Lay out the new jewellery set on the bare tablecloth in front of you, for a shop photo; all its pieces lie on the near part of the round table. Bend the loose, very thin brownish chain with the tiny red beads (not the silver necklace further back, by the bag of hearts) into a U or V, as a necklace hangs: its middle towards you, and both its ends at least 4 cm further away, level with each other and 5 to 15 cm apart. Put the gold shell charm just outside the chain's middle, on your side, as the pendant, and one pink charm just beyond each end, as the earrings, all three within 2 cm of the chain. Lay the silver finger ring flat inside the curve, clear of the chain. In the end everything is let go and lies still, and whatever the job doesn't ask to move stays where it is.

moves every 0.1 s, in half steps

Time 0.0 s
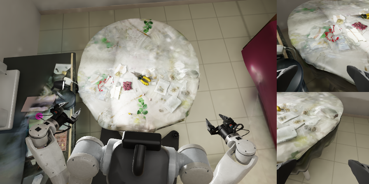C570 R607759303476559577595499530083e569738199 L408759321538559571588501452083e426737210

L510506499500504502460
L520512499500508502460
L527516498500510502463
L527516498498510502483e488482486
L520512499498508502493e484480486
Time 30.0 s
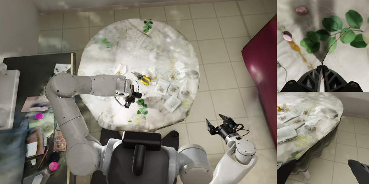C570 R607759303476559577595499530083e569738199 L494785336524597494479499402000e424671315

L529498510502526500500
L528500504500526500500
L530498502500526500500
L526500502500524500500
L527500498500526500500
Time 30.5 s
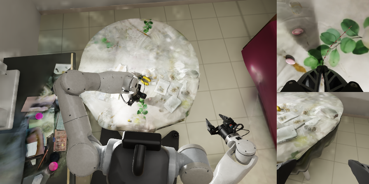C570 R607759303476559577595499530083e569738199 L502785336521597489454500411000e434670318

L527500494500528500500
L525500493500524500500
L525500491500524500500
L528500490500528500500
L526500489500526500500
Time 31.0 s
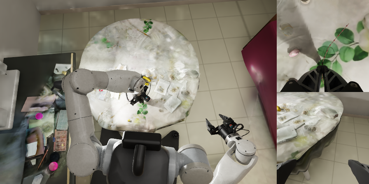C570 R607759303476559577595499530083e569738199 L508785334518597484434500425000e442670320

L524500487500524500500
L525500483500528500500
L524498485500526498500
L522498485500526498500
L523500483500526500500
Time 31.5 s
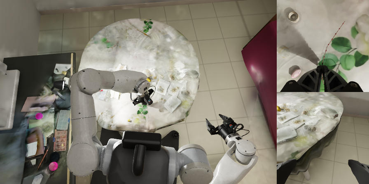C570 R607759303476559577595499530083e569738199 L513785330514597481418500442000e448670320

L523500481498524500500
L519500482498522500500
L516500484500522500500
L516498484500520500500
L514498486500518500500
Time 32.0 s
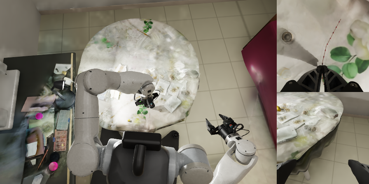C570 R607759303476559577595499530083e569738199 L517785326509597478409500459000e454670320

L509498493500512500500
L507498493500510500500
L509498491500512500500
L510498487500514498500
L509498491500512498500
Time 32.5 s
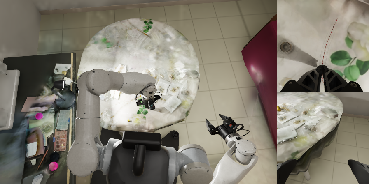C570 R607759303476559577595499530083e569738199 L519785324507597477405500469000e457670320

L507498491500512500500
L507500491500510500500
L509498493500508500500
L507498493500510500500
L507498493500510500500
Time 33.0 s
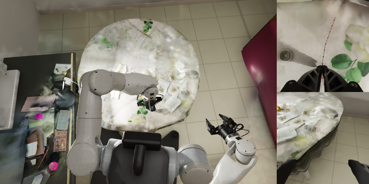C570 R607759303476559577595499530083e569738199 L520785322505597477403499477000e459670320

L505498493500508500500
L507498493500510498500
L507498493500510498500
L507498491498510500500
L507498491498510500500
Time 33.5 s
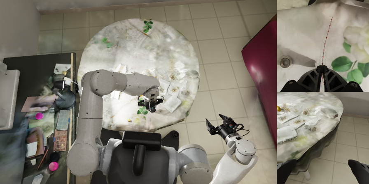C570 R607759303476559577595499530083e569738199 L521785321503597476401500486000e460669320

L507500493500508500500
L505500491500508500500
L505500493
L503500496
hold
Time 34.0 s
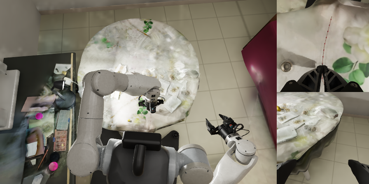C570 R607759303476559577595499530083e569738199 L521785320502597476400499490000e462669320

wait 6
L490494499500492500500
L480490497500484500500
L474486496500478498500
L475488494500482500500
L472490496500480500500
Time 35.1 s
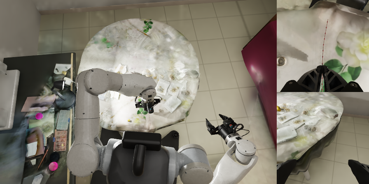C570 R607759303476559577595499530083e569738199 L517782319506597476403500476000e455666320

L474490498500476500500
L470490498500476500500
L482492498500486500500
L480492499500484500500
L475490503500476500500
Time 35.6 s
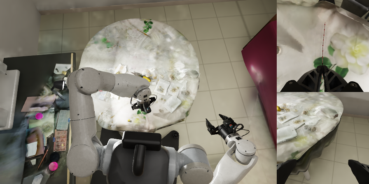C570 R607759303476559577595499530083e569738199 L512780319510597478408500461000e448664319

L471488504500474500500
L484494500500486500500
L484494502500484500500
L477490505500476500500
L473490506500474500500
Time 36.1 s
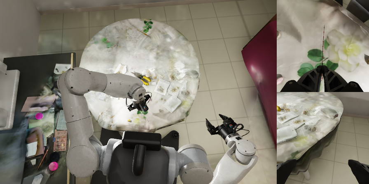C570 R607759303476559577595499530083e569738199 L506778320514597480418500442000e439662317

L473490504500474500500
L473488506500474500500
L477488509500476500500
L477490509500474500500
L475490509500472500500
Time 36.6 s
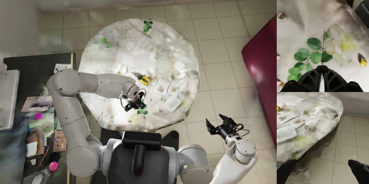C570 R607759303476559577595499530083e569738199 L500775322518597484434500425000e431660314

L477490507500476500500
L481490507500476500500
L481490509500476500500
L481492509500478500500
L487494506500484500500
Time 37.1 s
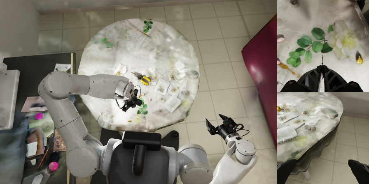C570 R607759303476559577595499530083e569738199 L495773324521597488449500414000e424660311

L489494505500484500500
L489494507500482500500
L489492509500482500500
L489492507500484500500
L491494505500488500500
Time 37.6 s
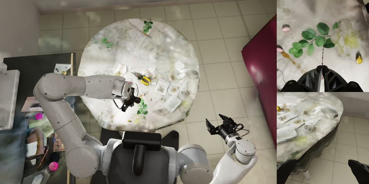C570 R607759303476559577595499530083e569738199 L492771325522597491463499407000e420660309

L493494505500488500500
L493494505500488500500
L493494505502488500500
L495494505502488500500
L495494503500490500500
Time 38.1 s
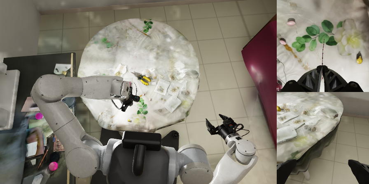C570 R607759303476559577595499530083e569738199 L491770327523597493473500404000e417660308

L495494505500490500500
L495496505500490498500
L491490509500478498500
L486486510500466500500
L491490505500478500500
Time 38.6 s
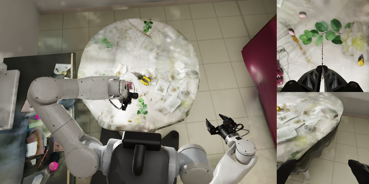C570 R607759303476559577595499530083e569738199 L489768329524597497491500400000e413661306

L498496500
hold
hold
hold
hold
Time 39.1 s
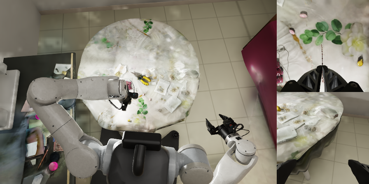C570 R607759303476559577595499530083e569738199 L489768328524597497492499400000e412661305

hold
hold
hold
hold
hold
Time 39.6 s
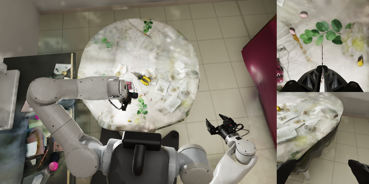C570 R607759303476559577595499530083e569738199 L488768328524597498492499400000e412661305

hold
hold
hold
hold
hold
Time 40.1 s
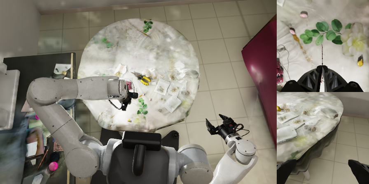C570 R607759303476559577595499530083e569738199 L488768328524597498492499400000e412661305

hold
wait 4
L499506490
L499510478
L498512469
L496514467
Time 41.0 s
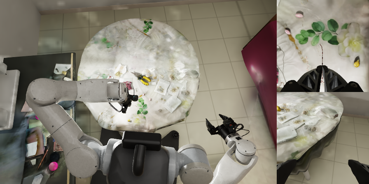C570 R607759303476559577595499530083e569738199 L488769325525597498492500400000e411662305

L496514469
L496514467
L496512473
L496516473e506496503
L497520475e509498505
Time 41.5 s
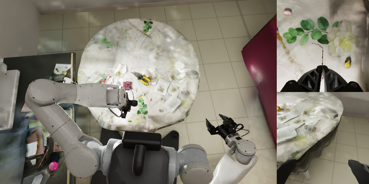C570 R607759303476559577595499530083e569738199 L488772319525597498493500400000e410664305

L497520475
L497522475
L498524473
L498522473
L497518477
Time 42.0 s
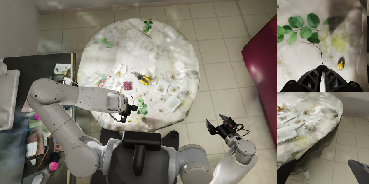C570 R607759303476559577595499530083e569738199 L487777313524597498492500400000e411666306

L498520482
L498524484
L498528482
L498528482
L498524484
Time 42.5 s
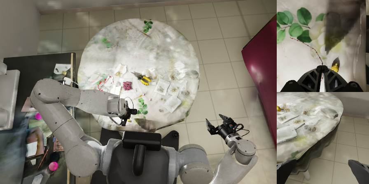C570 R607759303476559577595499530083e569738199 L487783310524597498493500400000e411670308

L498522488
L499524490
L499516494500502500514
L499508496500502500508
hold
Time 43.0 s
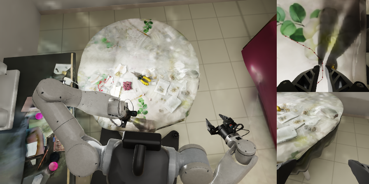C570 R607759303476559577595499530083e569738199 L487786308525597498492500400009e412672309

hold
hold
hold
hold
L500486500
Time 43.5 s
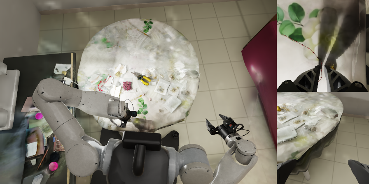C570 R607759303476559577595499530083e569738199 L487786308524597498491500400007e412672309

L500472502
L519452535500484498525
L539440568503468496525
L548434589505462495514
L549434587503462494500e525470508
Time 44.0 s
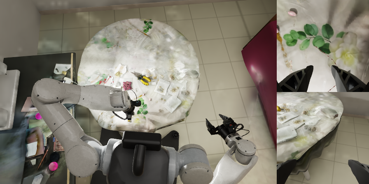C570 R607759303476559577595499530083e569738199 L494773320526596503514499401031e412669308

L529460554505480497500e523474507
L509486523504496499500
hold
hold
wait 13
L505502507502498500500e503506505
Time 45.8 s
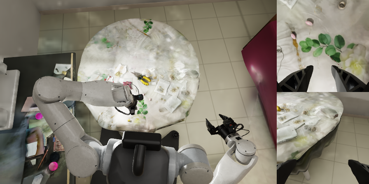C570 R607759303476559577595499530083e569738199 L497770325527596506519501402031e415667309

L521508523505490497500e507526511
L541514542505480493500e511550520
L551522555505472491500e517572525
L552530564505466491500e519588523
L542538562501460492500e520598517
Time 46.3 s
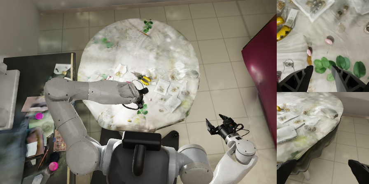C570 R607759303476559577595499530083e569738199 L507775338531593518542503409031e418682313

L525542554497458495500e517596506
L510542542494462499500e514588500
L502538527494468499500e513570496
L500526514496480499500e507542495
L501510504498492500500e504516499
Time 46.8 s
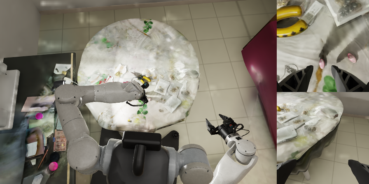C570 R607759303476559577595499530083e569738199 L508784346526594522564500423031e421699313

hold
hold
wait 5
L505504505500484500500
L511508510500468500500
L507512505500480500493
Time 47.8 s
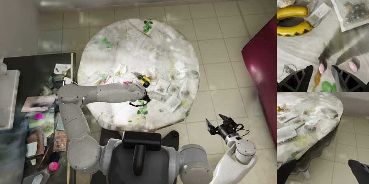C570 R607759303476559577595499530083e569738199 L510785347523594525574500433030e423701314

L502514502500496500493
L498512500
L498510498
L500506498500500500482
L500504498500500500482
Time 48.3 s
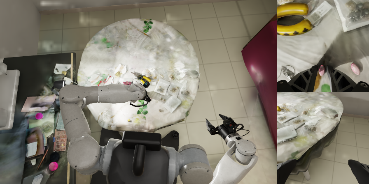C570 R607759303476559577595499530083e569738199 L510787348523594526575500434012e424702314

L500504498500500502492
hold
hold
L496502497
L496488497
L498474498
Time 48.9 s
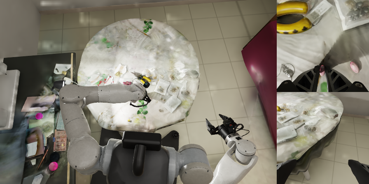C570 R607759303476559577595499530083e569738199 L510786347522594525575500434008e422701313

L467452487500498498500
L433436473500494498500
L418432465502494500500
L427430460502496498500
L459456476
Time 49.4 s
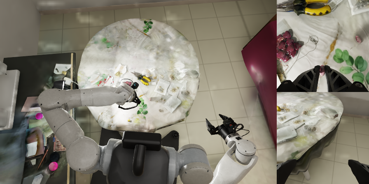C570 R607759303476559577595499530083e569738199 L493772340521594526578500438008e407694306

L493482493e491484495
L504496501e503490505
L502496502
L502496502
L502496502
hold
L500502500500496500500e500506498
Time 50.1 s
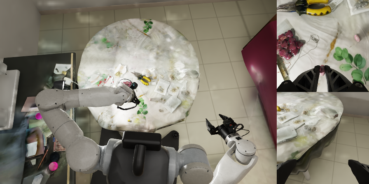C570 R607759303476559577595499530083e569738199 L493771339521594527578500438008e405693304

L492512497503484496500e491524489
L479526491503470494500e481544475
L460538482501458494500e473556460
L443544474499452496500e471560450
L429546462496450499500e469554443
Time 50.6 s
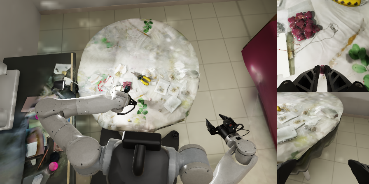C570 R607759303476559577595499530083e569738199 L483778336514593535595497468008e401703297

L425540457495452503500e473544446
L435532459495460505500e480532455
L457520472495476503500e488518472
L484508488498490502500e495506489
L496500497
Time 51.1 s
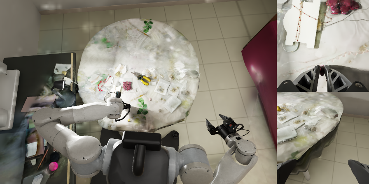C570 R607759303476559577595499530083e569738199 L471784330503594534600500492008e397710288

hold
hold
hold
L502510498
L502516498
L500518498
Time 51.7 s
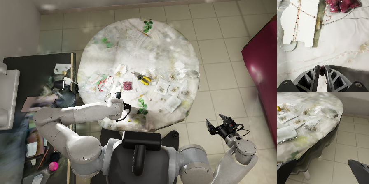C570 R607759303476559577595499530083e569738199 L472786330503594534600500492008e397710288

L500510498500500500508
L500504498500500500508
L500502500500500500505
hold
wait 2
L500488500
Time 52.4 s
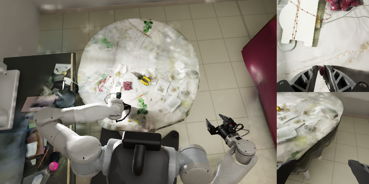C570 R607759303476559577595499530083e569738199 L472786330503594534600500492015e397711288

L500474500
L500478498e497480508
L499490496e497482508
L497498492
L497498494
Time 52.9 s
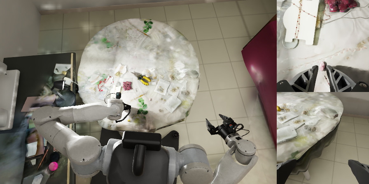C570 R607759303476559577595499530083e569738199 L472783328503594534600500492015e397708289

L497498494
L497500492
L497500492
L497500492e497486506
L497498494e497484506
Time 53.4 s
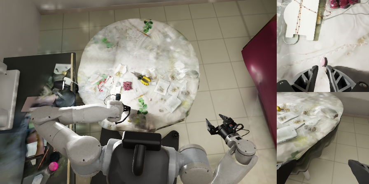C570 R607759303476559577595499530083e569738199 L472783326503594534600500492015e396707289

L497496494
L497498494
L497500494
L497500494
L499500496
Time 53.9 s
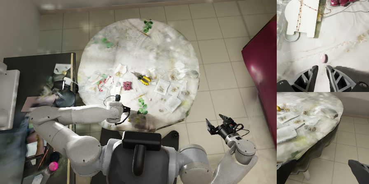C570 R607759303476559577595499530083e569738199 L471783325503594534600500492015e396706289

hold
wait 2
L498510500
L500518500
L500518500
L500514502
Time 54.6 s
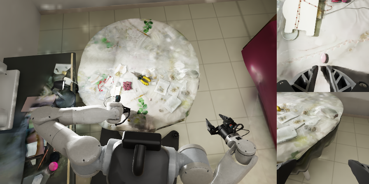C570 R607759303476559577595499530083e569738199 L471786325503594534600500492015e396707289

L500508502
hold
L502486500
L502472500
L539450513500512500517e517480535
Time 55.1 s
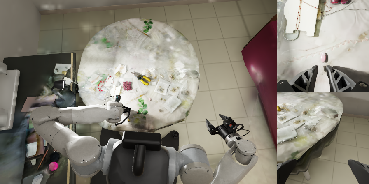C570 R607759303476559577595499530083e569738199 L472783325503594533600500491018e397706290

L573438524500524500517e542480562
L590432533504528499510
L586434532502526500500
L550460521502514500500
L514484514e510484514
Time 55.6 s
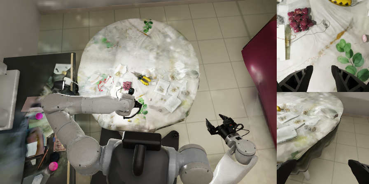C570 R607759303476559577595499530083e569738199 L490770330510594533596500473031e407703303

Le499486504
hold
hold
hold
L509502505500504498500e504506501
L532508517505512497500e514524504
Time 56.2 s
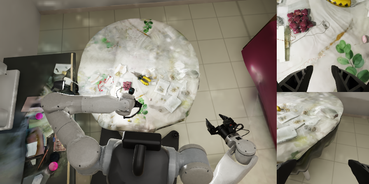C570 R607759303476559577595499530083e569738199 L491770331511594534595500470031e409703304

L559518528511520493500e529548506
L582528532513526492500e542568502
L591536529513526492500e551582495
L590540522511524493500e555590483
L577544515509522495500e554588473
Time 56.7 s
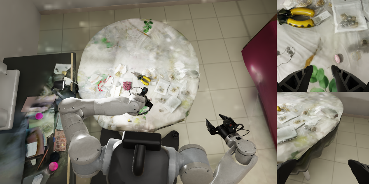C570 R607759303476559577595499530083e569738199 L513778339526588541586499449031e420721303

L561542508506516499500e547576468
L540538501502510500500e538558471
L524524499e523536479
L506512501e509514491
hold
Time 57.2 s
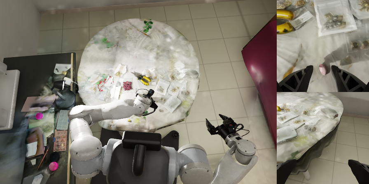C570 R607759303476559577595499530083e569738199 L520784339529587541582499443031e427732297

hold
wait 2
L502508500502486500495
L502518500502470500495
L503520494498480500500
L501514496498494502500
